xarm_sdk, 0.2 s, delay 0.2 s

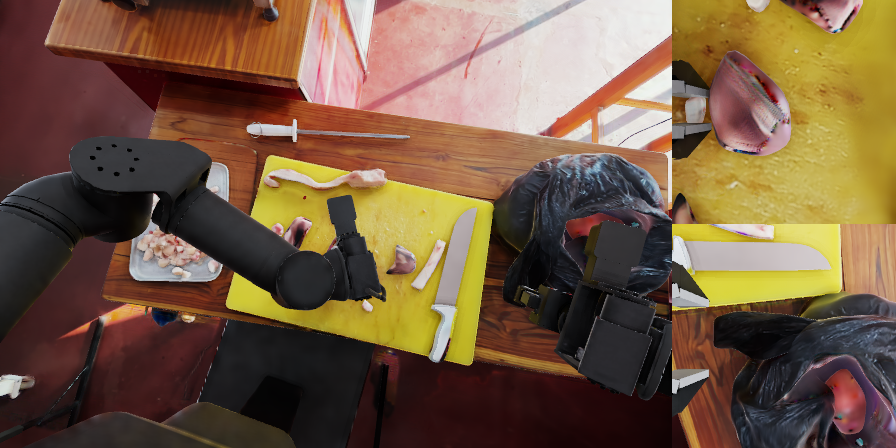R 323 -407 186, 21 -20 -96, -3 -98 19, 54. L 278 -91 35, 1 0 -100, 49 -87 0, 23. Camera 240 -70 734, 18 6 -98, 31 -95 0
right.set_servo_cartesian([323.0, -407.0, 186.1, 168.5, -12.5, 0.5])
right.set_gripper_position(427)
left.set_servo_cartesian([278.3, -90.8, 34.7, 179.9, -0.3, 29.6])
left.set_gripper_position(183)

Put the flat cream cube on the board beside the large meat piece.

right.set_servo_cartesian([322.9, -407.0, 186.1, 168.6, -12.5, 0.5])
right.set_gripper_position(433)
left.set_servo_cartesian([280.7, -91.5, 34.4, 179.9, -0.3, 30.1])
left.set_gripper_position(248)
